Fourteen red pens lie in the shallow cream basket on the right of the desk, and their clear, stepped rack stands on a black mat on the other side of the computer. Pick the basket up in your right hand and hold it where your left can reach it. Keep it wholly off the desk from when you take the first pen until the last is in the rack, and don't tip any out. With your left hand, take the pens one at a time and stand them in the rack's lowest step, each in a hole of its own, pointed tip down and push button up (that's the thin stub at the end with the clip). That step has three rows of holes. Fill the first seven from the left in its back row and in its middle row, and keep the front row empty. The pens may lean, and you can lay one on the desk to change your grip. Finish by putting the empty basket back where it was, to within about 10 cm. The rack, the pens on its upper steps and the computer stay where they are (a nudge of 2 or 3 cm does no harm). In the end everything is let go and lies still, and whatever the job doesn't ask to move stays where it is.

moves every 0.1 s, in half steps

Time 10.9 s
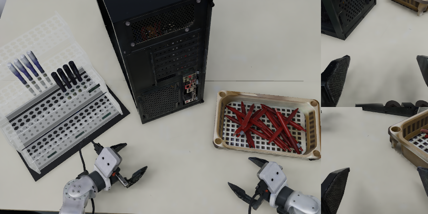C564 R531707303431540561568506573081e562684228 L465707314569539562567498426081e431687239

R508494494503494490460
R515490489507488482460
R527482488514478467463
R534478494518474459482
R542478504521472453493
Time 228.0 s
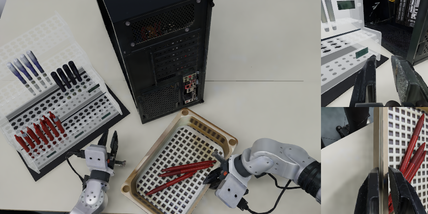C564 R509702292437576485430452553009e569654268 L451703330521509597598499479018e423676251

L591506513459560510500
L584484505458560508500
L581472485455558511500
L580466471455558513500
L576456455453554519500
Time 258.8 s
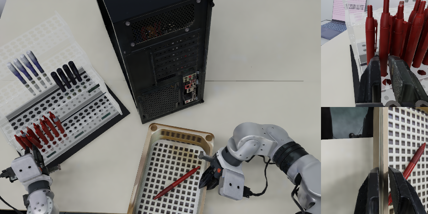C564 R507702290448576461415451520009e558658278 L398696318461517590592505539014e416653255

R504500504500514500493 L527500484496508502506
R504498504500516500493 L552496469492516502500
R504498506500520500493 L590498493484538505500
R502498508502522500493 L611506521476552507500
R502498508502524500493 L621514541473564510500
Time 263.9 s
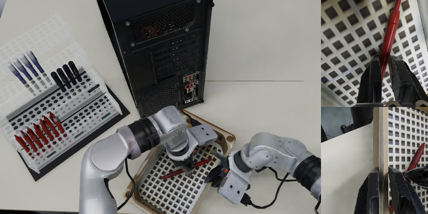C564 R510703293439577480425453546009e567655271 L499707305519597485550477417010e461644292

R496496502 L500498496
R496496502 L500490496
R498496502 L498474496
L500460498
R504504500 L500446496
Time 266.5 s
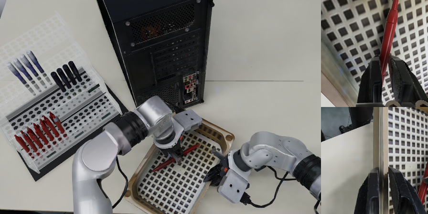C564 R510702294438576480426452546009e567655271 L493703311523596487560475424010e458643291

L496516500
L496510500500500502514
L496508498500500502508
L496508498500500502505
L496506498
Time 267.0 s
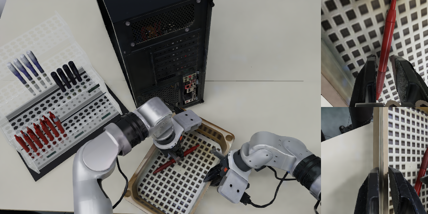C564 R510702294438576480426452546009e567655271 L493705312522597488561476424018e458643291

L498506498
L498504496
L498494498500502504500
L498484498504506508500
L500472500513512519500
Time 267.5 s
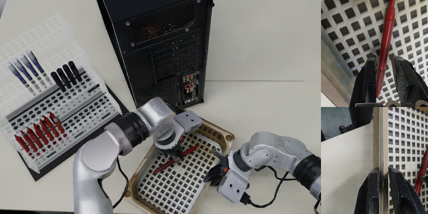C564 R510702294438576480426452546009e567655271 L492703312519598489560480422018e459642291

L504466500520518527500
L510468497520522531500
L508474498518522531500
L500486500511512519500
L494494502507504510500
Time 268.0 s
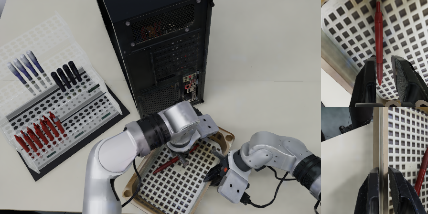C564 R510702294438576480426452546009e567655271 L494698311500600500549500413018e466637290

L494496502
hold
hold
hold
hold
L502508504500496500500
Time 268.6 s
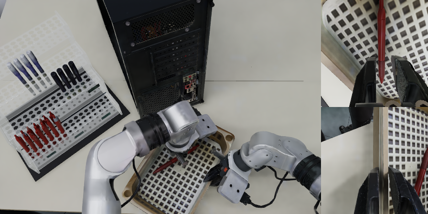C564 R510702294438576480426452546009e567655271 L493698311499600500550501413018e466638290

L502520504500494500500
L502534504500494500500
L502540502
L502536502
L500530502
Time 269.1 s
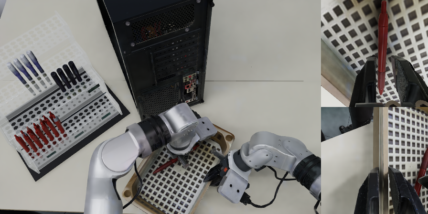C564 R510702294438576480426452546009e567655271 L494704312499600500552500415018e467641291

L498524502
L498520502
L498514502
L498510502
L496510502502498502482
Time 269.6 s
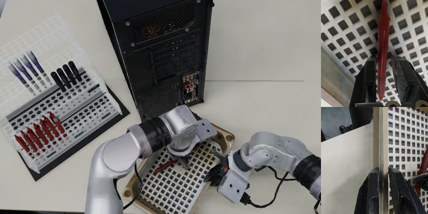C564 R510702294439576480425452546009e567655271 L494706312499600501552501415013e467643291

L496508502502498502482
L500508498498500500492
L498506498498500500492
L498506498500500500492
L498496498
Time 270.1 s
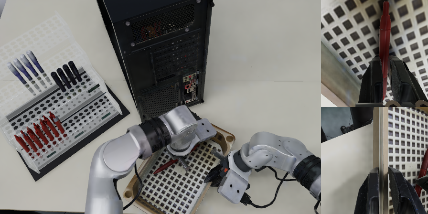C564 R510702294439577480425453547009e567655271 L494707312499600501552501415008e467643291

R498496500 L498488498
R498496500 L498470498
L500454498
L504440498
R506504500 L506436496
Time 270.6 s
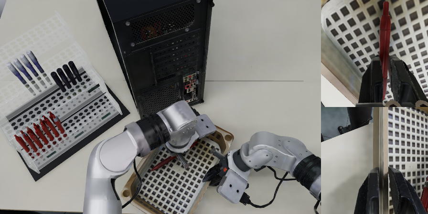C564 R509701294438576480426451546009e567655271 L493700312498600502552502415008e466639291

R504504500 L504456496
R504502500 L500478500
L500492502
L502492504
L500492504
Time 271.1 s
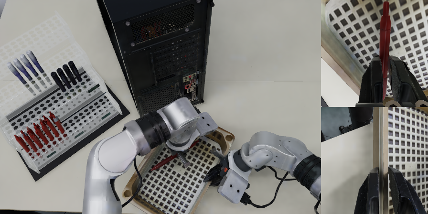C564 R510702294438576480426452546009e567655271 L494696311499600500552501415008e467637290

L500492504
L502494502
L502496502
hold
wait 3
L502484508501496486492
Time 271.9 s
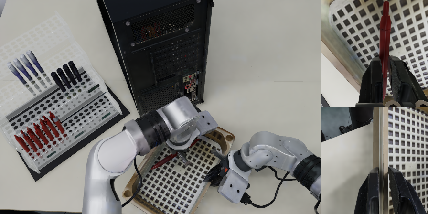C564 R510702294438576480426452546009e567655271 L494695312500600501553501415008e465636290

L503466518504494470492
L506444528509492449492
L510432529512492437492
L506428530520494431492
L508430526526496428492
